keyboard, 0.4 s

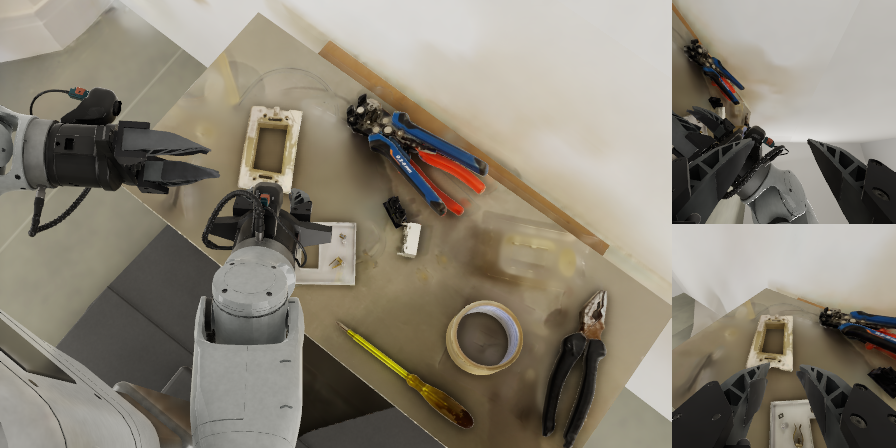R -76 1046 314, 6 67 74, 100 1 -9, 38. L -146 871 299, 100 0 -5, 0 -100 0, 67. Camera 1105, 0 97 26, 100 0 0

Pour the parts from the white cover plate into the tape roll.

R> a8 f2 s36 i1 q2
